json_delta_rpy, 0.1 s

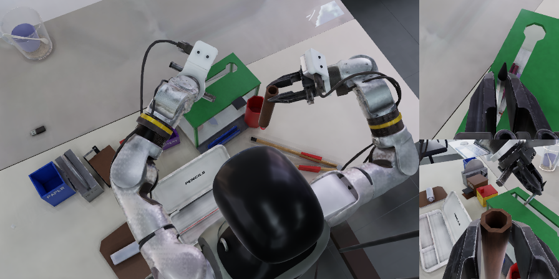R 237 -186 244, 39 85 -35, 91 -41 0, 24. L 383 -98 184, 52 -52 -68, -80 -58 -16, 7. Camera -51 124 968, 34 -19 -92, -49 -87 0

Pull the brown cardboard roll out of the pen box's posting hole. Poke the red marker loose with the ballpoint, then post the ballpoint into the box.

{"right": {"grip": 0.00}, "left": {"position": {"x": 0.0, "y": 2.1, "z": -5.1}, "grip": 0.00}}
